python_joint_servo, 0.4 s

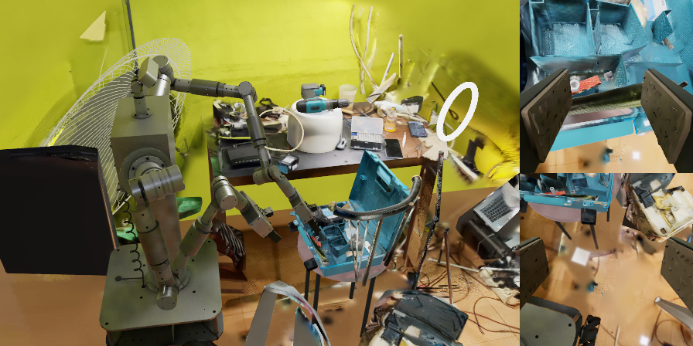R joints 102 -105 -71 -141 18 114 -5, 353 -306 317, 55 16 -82, 27 -96 0, 75. L joints -8 98 23 -65 -63 40 -120, 571 -82 119, 54 -19 -82, -1 -97 23, 46. Camera 142 -1491 1376, 12 82 -56, 99 -14 0
right.servo_j([1.782, -1.836, -1.236, -2.461, 0.310, 1.989, -0.087])
right.gripper.move(0.075)
left.servo_j([-0.139, 1.717, 0.406, -1.137, -1.101, 0.696, -2.094])
left.gripper.move(0.046)

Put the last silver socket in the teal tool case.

right.servo_j([1.793, -1.837, -1.240, -2.460, 0.302, 1.995, -0.082])
right.gripper.move(0.073)
left.servo_j([-0.155, 1.701, 0.396, -1.166, -1.097, 0.710, -2.102])
left.gripper.move(0.047)
